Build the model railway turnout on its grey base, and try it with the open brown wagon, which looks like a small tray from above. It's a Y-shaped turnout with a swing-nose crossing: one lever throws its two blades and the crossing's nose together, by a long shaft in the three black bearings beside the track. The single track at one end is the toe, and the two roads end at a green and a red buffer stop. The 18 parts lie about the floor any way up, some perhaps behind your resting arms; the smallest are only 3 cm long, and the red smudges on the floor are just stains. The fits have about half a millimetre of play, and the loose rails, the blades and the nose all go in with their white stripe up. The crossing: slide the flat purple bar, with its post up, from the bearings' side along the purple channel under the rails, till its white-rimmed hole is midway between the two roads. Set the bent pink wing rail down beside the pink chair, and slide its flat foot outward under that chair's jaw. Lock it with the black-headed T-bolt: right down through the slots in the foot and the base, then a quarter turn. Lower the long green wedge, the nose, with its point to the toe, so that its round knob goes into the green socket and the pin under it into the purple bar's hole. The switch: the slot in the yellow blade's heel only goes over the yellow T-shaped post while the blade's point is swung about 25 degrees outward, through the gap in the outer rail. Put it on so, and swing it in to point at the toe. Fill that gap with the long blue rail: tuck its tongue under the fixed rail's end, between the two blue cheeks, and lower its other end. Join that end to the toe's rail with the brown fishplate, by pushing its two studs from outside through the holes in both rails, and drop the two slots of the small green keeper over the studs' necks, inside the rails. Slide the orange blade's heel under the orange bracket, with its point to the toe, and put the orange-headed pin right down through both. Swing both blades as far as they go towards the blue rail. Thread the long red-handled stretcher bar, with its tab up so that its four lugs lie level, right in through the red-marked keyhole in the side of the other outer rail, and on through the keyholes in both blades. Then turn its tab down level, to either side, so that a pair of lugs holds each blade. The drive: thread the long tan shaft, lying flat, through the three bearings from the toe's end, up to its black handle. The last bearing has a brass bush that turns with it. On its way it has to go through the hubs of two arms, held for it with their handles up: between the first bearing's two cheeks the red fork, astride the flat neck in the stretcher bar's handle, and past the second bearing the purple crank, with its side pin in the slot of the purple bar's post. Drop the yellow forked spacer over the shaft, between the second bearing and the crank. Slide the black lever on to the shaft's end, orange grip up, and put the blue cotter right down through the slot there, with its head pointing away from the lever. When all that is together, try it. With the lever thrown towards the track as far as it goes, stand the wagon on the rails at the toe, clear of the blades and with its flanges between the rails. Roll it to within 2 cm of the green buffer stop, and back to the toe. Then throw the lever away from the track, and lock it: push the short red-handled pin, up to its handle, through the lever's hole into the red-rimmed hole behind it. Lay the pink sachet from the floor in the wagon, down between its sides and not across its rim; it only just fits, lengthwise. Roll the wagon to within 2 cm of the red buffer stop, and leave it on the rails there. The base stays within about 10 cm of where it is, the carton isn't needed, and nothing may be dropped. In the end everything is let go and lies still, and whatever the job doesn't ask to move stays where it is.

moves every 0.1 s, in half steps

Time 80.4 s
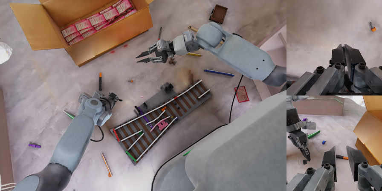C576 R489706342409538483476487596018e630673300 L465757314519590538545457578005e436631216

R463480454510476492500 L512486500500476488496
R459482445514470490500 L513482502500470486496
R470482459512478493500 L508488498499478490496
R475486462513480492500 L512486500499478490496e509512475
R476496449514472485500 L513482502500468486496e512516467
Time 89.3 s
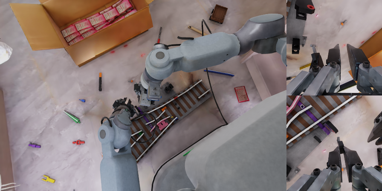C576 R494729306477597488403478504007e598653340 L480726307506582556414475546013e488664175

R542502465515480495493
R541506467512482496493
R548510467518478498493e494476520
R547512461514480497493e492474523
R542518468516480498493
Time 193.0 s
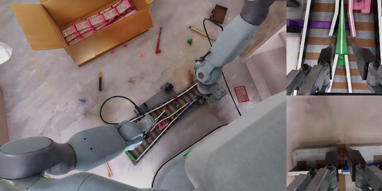C576 R575770309516597480420501440014e587617359 L499760276521596516563500422029e433616240

R505504496
R505504496
R505504496
R505502496
R505502496
R505502496
R505502496
R505502496
R505502496
R505502496
R505502496
R505502496
R505502496
R505502496
R505502496
R505502496
R505502496
R505502496
R505502496
R505502496
R505502496
R505502496
R505502496
R505502496
R505502496
R505502496
R505502496
R505502496
R505502496
R505502496
R505502496
R505502496
R505502496
R505502496
R505502496
R505502496
R505502496
R505502496
R505502496
R505502496
R505502496
R505502496
R505502496
R505502496
R505502496
R505502496
R505502496
R505502496
R505502496
R505502496
R505502496
R505502496
R505502496
R505502496
R505502496
R505502496
R505502496
R505502496
R505502496
R505502496
R505502496
R505502496
R505502496
R505502496
R505502496
R505502496
R505502496
R505502496
R505502496
R505502496
R505502496
R505502496
R505502496
R505502496
R505502496
R505502496
R505502496
R505502496
R505502496
R505502496
R505502496
R505502496
R505502496
R505502496
R505502496
R505502496
R505502496
R505502496
R505502496
R505502496
R505502496
R505502496
R505502496
R505502496
R505502496
R505502496
R505502496
R505502496
R505502496
R505502496
R505502496
R505502496
R505502496
R505502496
R505502496
R505502496
R504502498
R502504501
R503504499
R503504499
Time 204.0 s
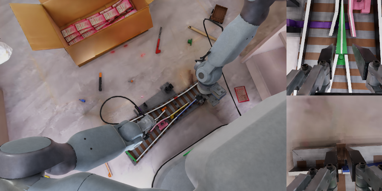C576 R575770309516597480420501440014e587617359 L499760276521596516563500422029e433616240

R500504500
R498504499
R500502500
R502502501
R501502503
R502504504
R502504504
R499506504
R498506503
R498504503
R496504502
R495504504
R497502505
R498502506
R498504506
R499504509
R497504508
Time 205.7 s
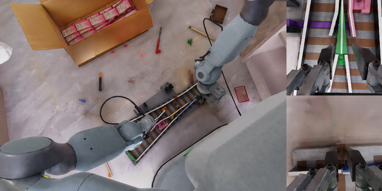C576 R575770309516596479420501440014e587617359 L499760276521596516563500422029e433616240

R497506508
R496504509e507506500
R495504508
R495504508
R495504508
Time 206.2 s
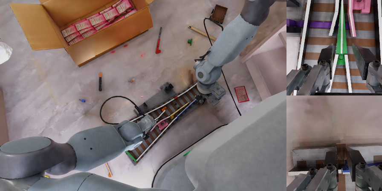C576 R575770309517596479420501440014e588617359 L499760276521596516563500422029e433616240

R495504508
R495504508
R495504508
R495504508
R495504508
R495504508
R495504508
R495504508
R495504508
R495504508
R495504508
R495504508
R495504508
R497504505
R499504502
R500504500
R501504498501502498490
R504504498
R505504496
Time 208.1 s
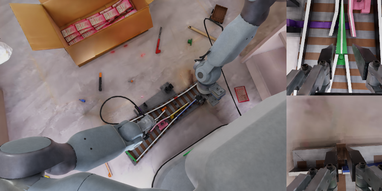C576 R575770309517596479419501441014e588617359 L499760276521596516563500422029e433616240

R505504496
R505504496
R505504496
R505504496
R505504496
R505502496
R505502496
R505502496
R505502496
R505502496
R505502496
R505502496
R505502496
R505502496
R505502496
R505502496
R505502496
R505502496
R505502496
R505502496
R505502496
R505502496
R505502496
R505502496
R505502496
R505502496
R505502496
R505502496
R505502496
R505502496
R505502496
R505502496
R505502496
R505502496
R505502496
R505502496
R505502496
R505502496
R505502496
R505502496
R505502496
R505502496
R505502496
R505502496
R505502496
R505502496
R505502496
R505502496
R505502496
R505502496
R505502496
R505502496
R505502496
R505502496
R505502496
R505502496
R505502496
R505502496
R505502496
R505502496
R505502496
R505502496
R505502496
R505502496
R505502496
R505502496
R505502496
R505502496
R505502496
R505502496
R505502496
R505502496
R505502496
R505502496
R505502496
R505502496
R505502496
R505502496
R505502496
R505502496
R505502496
R505502496
R505502496
R505502496
R505502496
R505502496
R505502496
R505502496
R505502496
R505502496
R505502496
R505502496
R505502496
R505502496
R505502496
R505502496
R505502496
R505502496
R505502496
R505502496
R505502496
R505502496
R505502496
R505502496
R505502496
R505502496
R505502496
R504504498
R502504501
R503504499
R503504499
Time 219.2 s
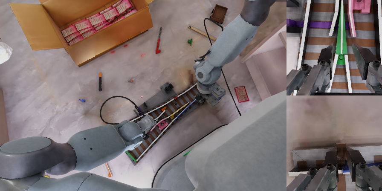C576 R575770309517596479419502441014e588617359 L499760276521596516563500422029e433616240

R500504500
R498504499
R500504500
R502502501
R501504503
R502504504
R502504504
R499506504
R498506503
R498506503
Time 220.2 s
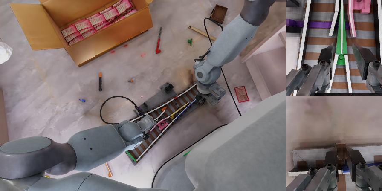C576 R575770309517596479419502441014e588617359 L499760276521596516563500422029e433616240

R496504502
R496504502
R497504505
R498502506
R498504506
R499504509
R497506508
R497506508
R496506509
R495504508
R495504508
R495504508
R495504508
R495504508
R495504508
R495504508
R495504508
R495504508
R495504508
R495504508
R495504508
R495504508
R495504508
R495504508
R495504508
R497504505
R499504502500500500490
R500504500
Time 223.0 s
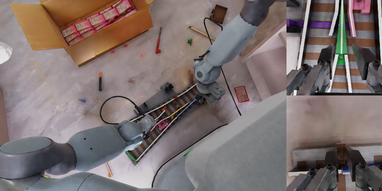C576 R575770309518596478419501441014e588617359 L499760276521596516563500422029e433616240

R503504499
R504504498
R505504496
R505504496
R505504496
R503504495
R503504495
R505504496
R505502496
R505502496
R505502496
R505502496
R505502496
R505502496
R505502496
R505502496
R505502496
R505502496
R505502496
R505502496
R505502496
R505502496
R505502496
R505502496
R505502496
R505502496
R505502496
R505502496
R505502496
R505502496
R505502496
R505502496
R505502496
R505502496
R505502496
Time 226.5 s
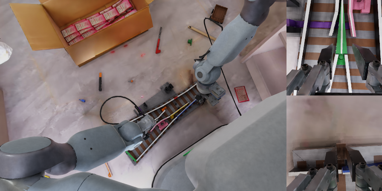C576 R575770309517596479419501441014e588617359 L499760276521596516563500422029e433616240

R505502496
R505502496
R503502495
R505502496
R505502496
R505502496
R505502496
R505502496
R505502496
R505502496
R505502496
R505502496
R505502496
R505502496
R505502496
R505502496
R505502496
R505502496
R505502496
R505502496
R505502496
R505502496
R505502496
R505502496
R505502496
R505502496
R505502496
R505502496
R505502496
R505502496
R505502496
R505502496
R505502496
R505502496
R505502496
R505502496
R505502496
R505502496
R505502496
R505502496
R505502496
R505502496
R505502496
R505502496
R505502496
R505502496
R505502496
R505502496
R505502496
R505502496
R505502496
R505502496
R505502496
R505502496
R505502496
R505502496
R505502496
R505502496
R505502496
R505502496
R505502496
R505502496
R505502496
R505502496
R505502496
R505502496
R505502496
R505502496
R505502496
R505502496
R505502496
R505502496
R505502496
R505502496
R505502496
R503500499
R502498501
R500498500
hold
hold
hold
R502500501
hold
hold
R499500502
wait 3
R498500503
R498500503
R498500503
R498500503
R495502504
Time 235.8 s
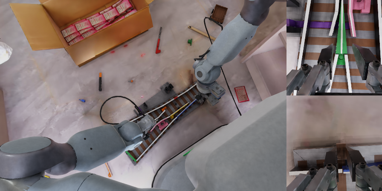C576 R575770309518596478419501441014e588617359 L499760276521596516563500422029e433616240

R495502504
R497500505
R497500505
R495500504
R498500503
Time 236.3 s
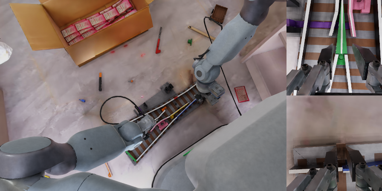C576 R574770310517596478419501441014e588617359 L499760276521596516563500422029e433616240

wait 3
R496500502
R493500503
R495500504
hold
hold
R499500502
hold
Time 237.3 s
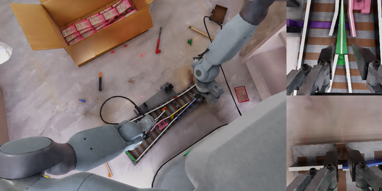C576 R574770310518596479419501441014e587617359 L499760276521596516563500422029e433616240

hold
R497502501
R496502502
R494500501
R494500501
R496500502
R498500503
R497500505
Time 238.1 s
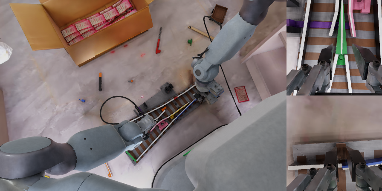C576 R573770311518596479419502441014e587617359 L499760276521596516563500422029e433616240

R497500505
R496500502
R496500502
R496500502
R495500504
